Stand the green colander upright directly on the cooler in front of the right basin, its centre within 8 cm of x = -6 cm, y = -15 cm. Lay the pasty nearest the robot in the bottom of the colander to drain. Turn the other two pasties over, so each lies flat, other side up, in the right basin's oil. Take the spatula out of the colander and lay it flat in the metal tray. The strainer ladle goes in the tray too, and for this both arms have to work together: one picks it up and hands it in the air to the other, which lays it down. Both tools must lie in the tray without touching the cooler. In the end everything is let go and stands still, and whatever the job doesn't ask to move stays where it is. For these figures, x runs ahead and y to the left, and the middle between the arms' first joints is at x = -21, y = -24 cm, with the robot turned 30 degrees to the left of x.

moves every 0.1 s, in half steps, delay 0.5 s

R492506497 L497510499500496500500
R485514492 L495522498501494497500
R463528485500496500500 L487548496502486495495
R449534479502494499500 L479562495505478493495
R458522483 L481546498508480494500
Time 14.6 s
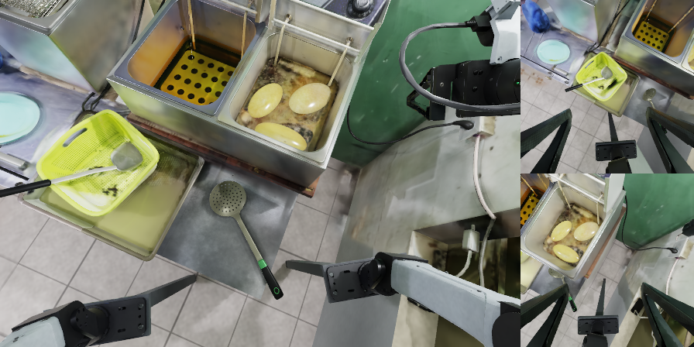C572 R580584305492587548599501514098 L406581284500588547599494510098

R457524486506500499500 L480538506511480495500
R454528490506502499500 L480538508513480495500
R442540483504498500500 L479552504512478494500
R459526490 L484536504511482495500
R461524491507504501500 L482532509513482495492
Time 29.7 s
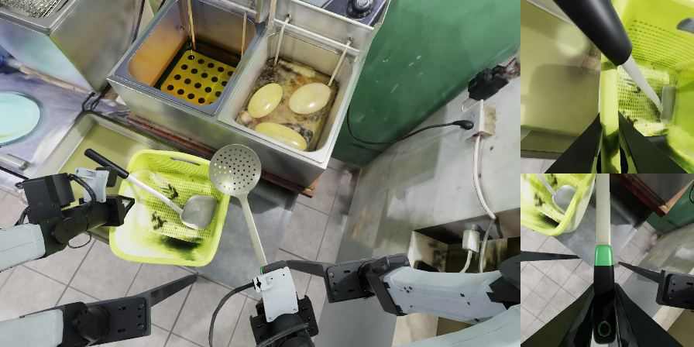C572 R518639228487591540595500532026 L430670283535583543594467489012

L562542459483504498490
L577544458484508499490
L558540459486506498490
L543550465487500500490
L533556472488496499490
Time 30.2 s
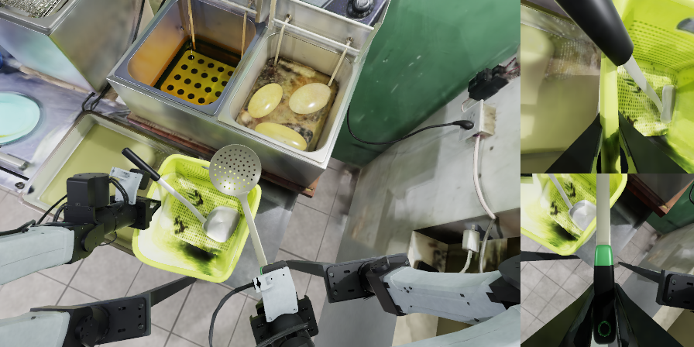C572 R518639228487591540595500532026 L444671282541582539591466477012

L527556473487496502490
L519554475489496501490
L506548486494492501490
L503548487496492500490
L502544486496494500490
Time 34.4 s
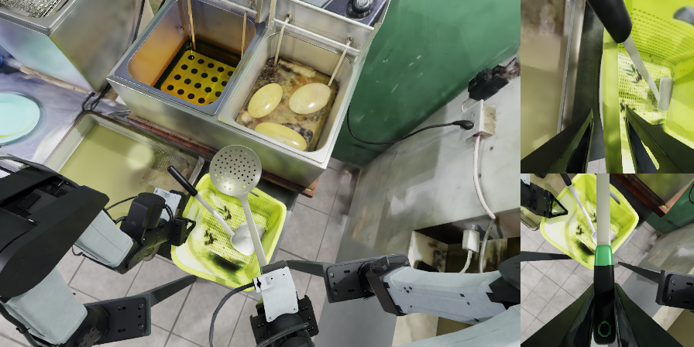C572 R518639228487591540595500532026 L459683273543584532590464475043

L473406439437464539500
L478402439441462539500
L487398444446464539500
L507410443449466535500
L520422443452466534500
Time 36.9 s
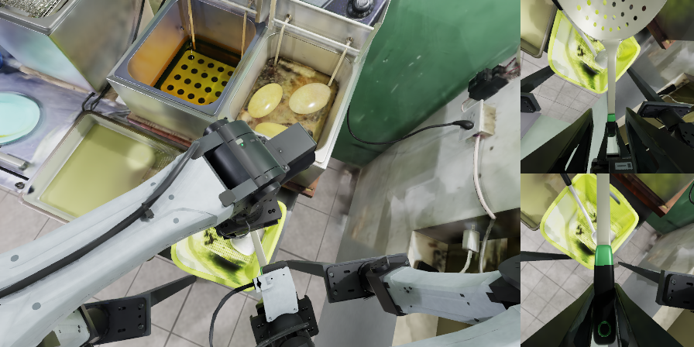C572 R518639228487591540595500532026 L502623262511598486595494531043

L488492490497498508500
L486492491497498508500
L486492491497500508500
L489492492496500506500
L490494494
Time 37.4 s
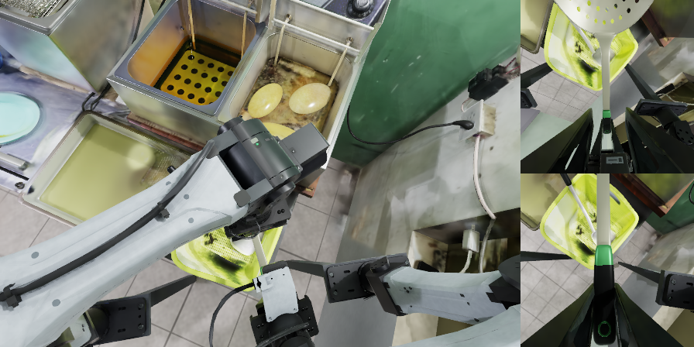C572 R518639228487591540595500532026 L505622261511598485594494532043

L491496496
L494498496
hold
hold
hold
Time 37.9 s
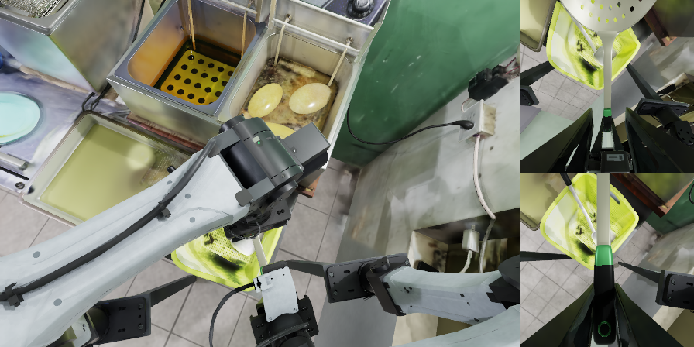C572 R518639228487591540595500532026 L504621261509598484594496533043

hold
L504514498
L506526495
L511552487502502499500
L512566485
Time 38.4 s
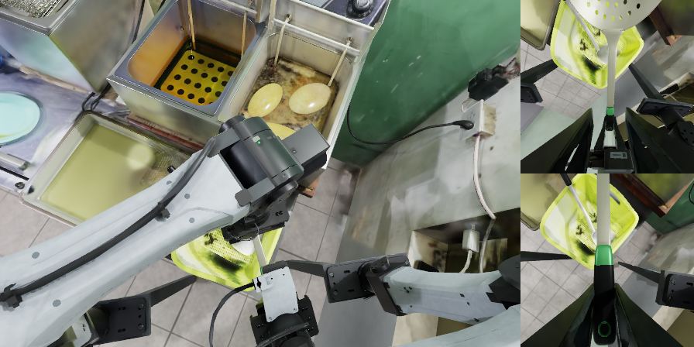C572 R518639228487591540595500532026 L503621260508598483594498533043

L516564487503504496500
L518552495505502493500
L519542502507500492500
L514538502505500493500
L512530501504500494500
L508526503504500494500
L507524501
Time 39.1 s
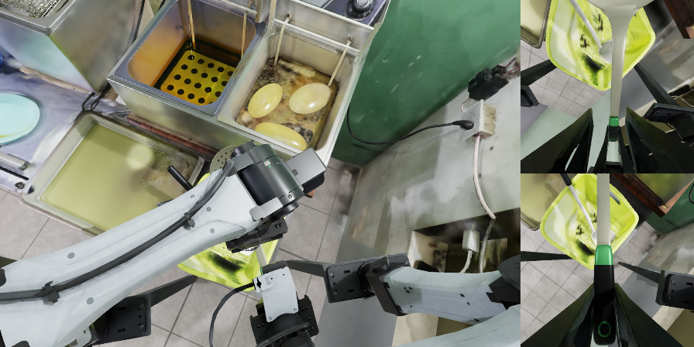C572 R518639228487591540595500532026 L504631256505598481595501531043

L504524500
L506522499
L504522498
L504518498
L502514499
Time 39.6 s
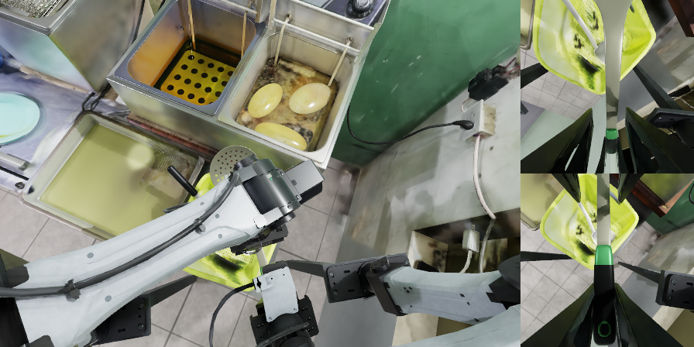C572 R518639228487591540595500532026 L505637256506598482595499531043

L503510501
L500510500
L499508498
L497506499500500500460
L500502500500500500460
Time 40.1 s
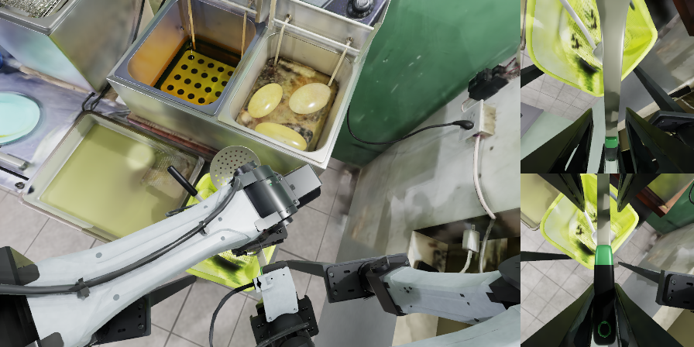C572 R518639228487591540595500532026 L506640255507598483595498530043

L501500502502500499477
L497500499501500502485
L497500499501500502485
L497500499501500502485
hold
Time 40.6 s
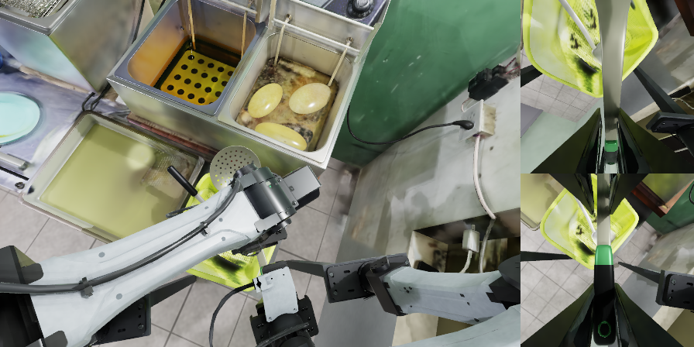C572 R518639228487591540595500532026 L506641255508598483595497531016

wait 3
R501500502500500500531
R501500502500500500531
R501500502500500500525
L501496502
L502496504
L501496502
R501488493 L501496502
R503476489 L503496501
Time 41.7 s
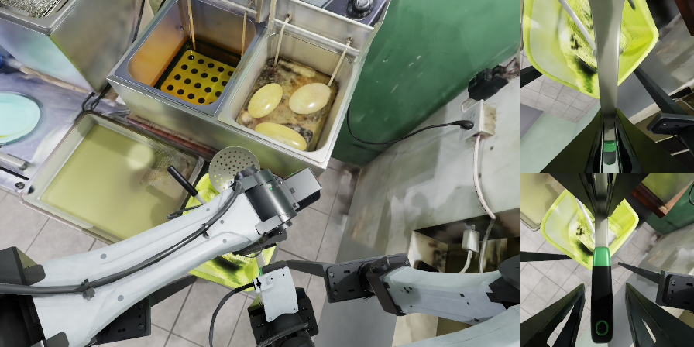C572 R518639228487590541595499532055 L505641255507598484595498530016

R505448479 L503496501
R502422470 L503496501
R499420471496502505500 L504496503
R508432480 L492498506499498498490
R515444486 L480498510501494497490
R512460489 L453502518499486498490
R507472492 L429502523501478497490
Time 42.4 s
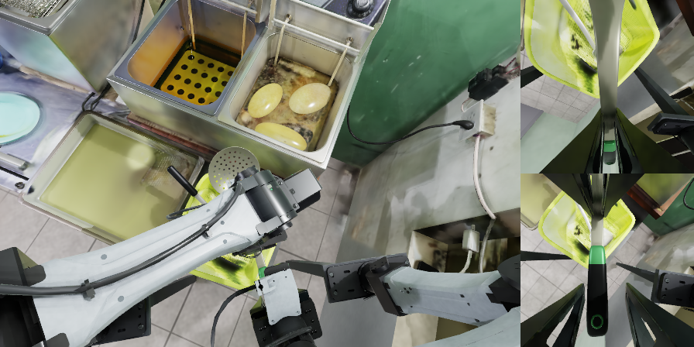C572 R519635226487590541594498533055 L505641255506598484595499530016

R506484495 L438496523502480495490
R504488494 L439492527504480491490
R498488492 L440496528504480491490
R497488490 L427502529504476494490
R497490490 L443500525504482494490
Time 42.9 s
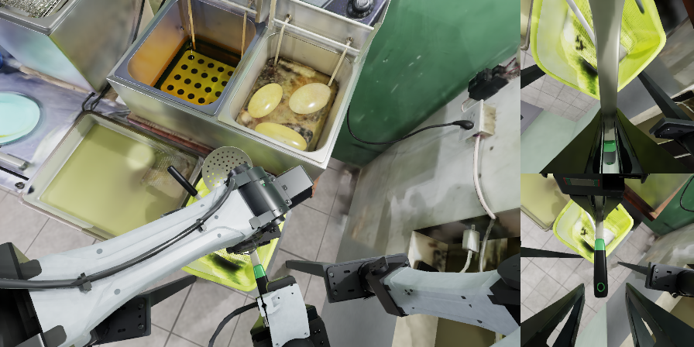C572 R520626223487590542595499532055 L498643256505598482593502536016

R500492500495500503500 L443500525505482493490
R503494510495502503500 L439502525505482493490
R505496518 L424504528506480495490
R505500518 L440502524506484495490
R509504536493500499500 L442504523506486495490
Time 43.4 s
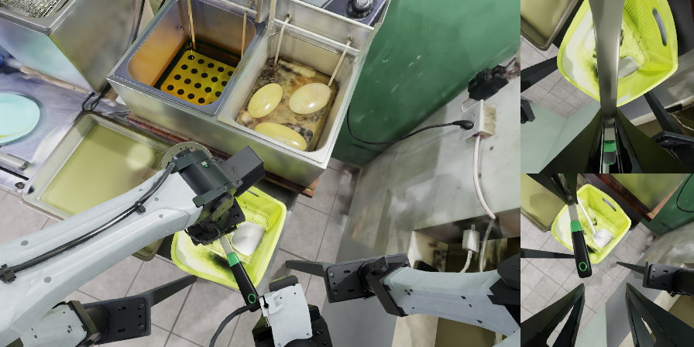C572 R520625223487590541595499532055 L483643261508598483586502551016

R516506553490502498500 L439510525504486495490
R520504566487502500500 L422514529505482497490
R513504547488498499500 L439510522505488497490
R511506548487496500500 L441512521507490496490
R511508557484496499500 L438516523507490496490
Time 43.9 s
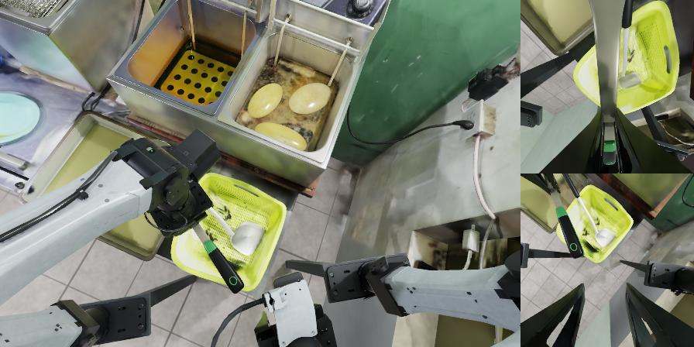C572 R520622225485591538595503530055 L471644265511598485578500563016

R516508575482498500500 L423522526505486497490
R510506554486492503500 L441518521505490497490
R505506549486488503500 L444522522508492498490
R506508555483488502500 L439528522506492499490
R508506572479494504500 L425534525506490499490
